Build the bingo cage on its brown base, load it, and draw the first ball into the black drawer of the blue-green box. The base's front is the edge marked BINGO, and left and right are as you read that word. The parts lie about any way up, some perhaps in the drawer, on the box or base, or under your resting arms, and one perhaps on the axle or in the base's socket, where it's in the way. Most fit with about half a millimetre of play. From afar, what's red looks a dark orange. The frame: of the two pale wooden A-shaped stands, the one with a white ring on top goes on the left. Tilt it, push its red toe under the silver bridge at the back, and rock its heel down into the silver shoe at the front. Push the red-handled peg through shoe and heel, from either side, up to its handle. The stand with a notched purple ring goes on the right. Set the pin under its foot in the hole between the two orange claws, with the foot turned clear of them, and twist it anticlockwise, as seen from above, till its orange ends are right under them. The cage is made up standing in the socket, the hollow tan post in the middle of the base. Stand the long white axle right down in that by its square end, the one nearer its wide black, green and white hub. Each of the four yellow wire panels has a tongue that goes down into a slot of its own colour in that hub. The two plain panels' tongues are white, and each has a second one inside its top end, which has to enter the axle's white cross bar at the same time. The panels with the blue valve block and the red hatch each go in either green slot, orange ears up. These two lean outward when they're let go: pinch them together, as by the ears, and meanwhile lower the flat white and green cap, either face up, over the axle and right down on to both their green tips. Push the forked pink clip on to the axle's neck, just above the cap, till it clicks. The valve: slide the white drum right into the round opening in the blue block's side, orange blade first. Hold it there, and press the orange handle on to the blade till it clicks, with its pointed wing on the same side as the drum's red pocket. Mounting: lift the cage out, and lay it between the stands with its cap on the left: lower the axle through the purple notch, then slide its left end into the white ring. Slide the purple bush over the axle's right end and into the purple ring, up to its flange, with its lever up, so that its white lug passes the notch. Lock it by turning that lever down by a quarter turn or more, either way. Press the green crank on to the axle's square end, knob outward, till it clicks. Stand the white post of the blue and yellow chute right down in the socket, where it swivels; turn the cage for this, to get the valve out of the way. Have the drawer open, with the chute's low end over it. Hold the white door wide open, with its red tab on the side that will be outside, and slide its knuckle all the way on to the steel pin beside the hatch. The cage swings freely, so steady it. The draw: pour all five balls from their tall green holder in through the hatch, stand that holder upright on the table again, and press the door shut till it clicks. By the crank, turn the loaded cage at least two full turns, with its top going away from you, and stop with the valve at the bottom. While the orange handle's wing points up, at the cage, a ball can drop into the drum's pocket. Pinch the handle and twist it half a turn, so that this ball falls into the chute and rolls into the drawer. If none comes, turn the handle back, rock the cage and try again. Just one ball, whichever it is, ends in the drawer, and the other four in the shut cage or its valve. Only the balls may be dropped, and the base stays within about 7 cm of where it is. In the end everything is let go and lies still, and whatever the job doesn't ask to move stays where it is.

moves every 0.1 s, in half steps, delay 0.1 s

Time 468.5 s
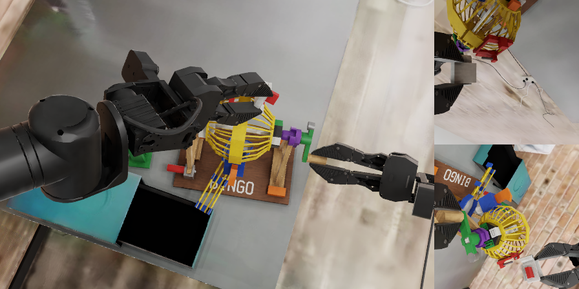C571 R546709319410529532514450585017e627694214 L519672332572562530544425549031e408608258

L500506508
L500506508
L500506506
L501506504
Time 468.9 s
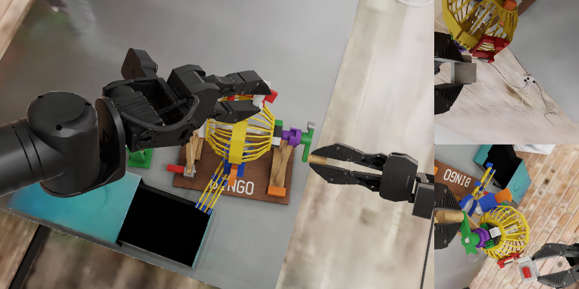C571 R546709319410529532514450585017e627694214 L519674333573562529544425549031e408609259

L503506505
L502506507
L500506506
L500504506
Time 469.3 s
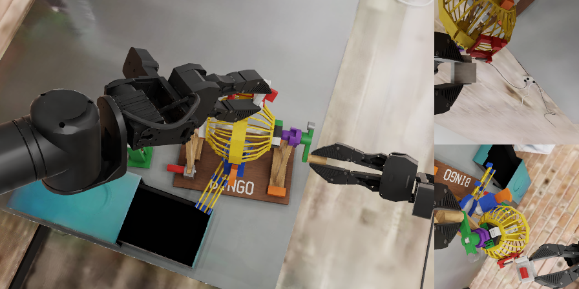C571 R546709319410529532514450585017e627694214 L519674334573562529544425549031e409610260

L502504507
L501504504
hold
hold
